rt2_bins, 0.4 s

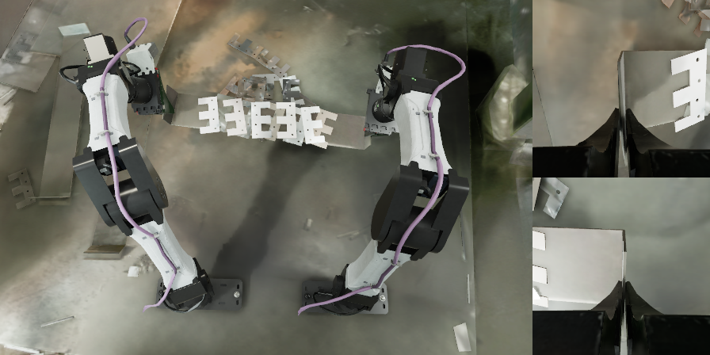R 392 -230 99, 32 5 -95, -10 -99 -9, 2. L 438 269 104, 44 -35 -83, -6 -93 36, 6. Camera 3 21 890, 31 0 -95, 2 -100 1

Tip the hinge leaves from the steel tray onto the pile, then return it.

0 159 122 130 128 127 120 255 176 120 130 128 127 121 255
